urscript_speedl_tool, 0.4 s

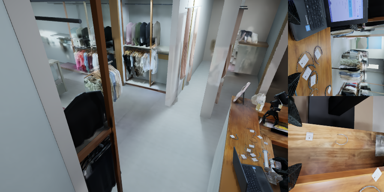R 1323 1160 1337, -23 87 -43, -89 -1 45, 78. L 972 1096 831, -79 27 55, 56 -1 83, 95. Camera 1361, 0 51 86, 100 0 0

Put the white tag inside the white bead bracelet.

speedl(in_tool([-0.104, -0.052, 0.203, -0.05, 0.02, 0.05]), a=5) # right
rq_move(85) # right
speedl(in_tool([0.000, 0.000, 0.000, 0.00, 0.00, 0.00]), a=5) # left
rq_move(0) # left
